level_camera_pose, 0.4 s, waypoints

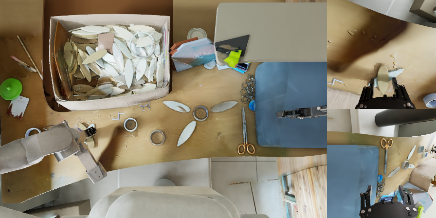R 388 862 133, -58 81 1, -81 -58 -4, 68. L -268 971 76, -7 99 11, -85 0 -53, 44. Camera 988, 0 98 17, 100 0 0
R597716283442581501419442496068 L433743269493599511415500447044

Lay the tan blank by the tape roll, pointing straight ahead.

R597716283442581501419442496070 L433743269493599511415500447016
